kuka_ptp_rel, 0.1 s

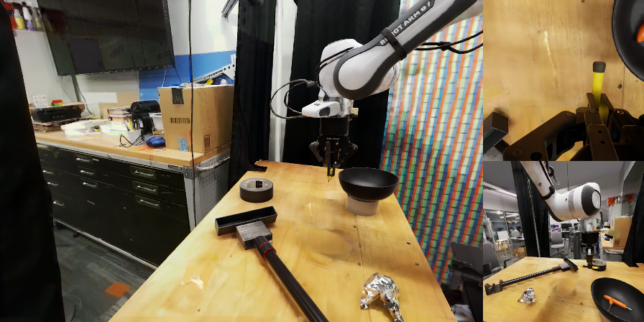R joints 10 9 -20 -123 2 130 -110, 546 -93 150, -1 -1 -100, -99 -14 1, 10. Camera 385 609 420, 54 -78 -32, -83 -55 -4

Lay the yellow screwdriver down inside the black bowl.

PTP_REL {A1 -1.36, A2 -1.60, A3 -1.20, A4 -1.85, A5 -0.70, A6 0.58, A7 1.15}
GRIP(0.2)
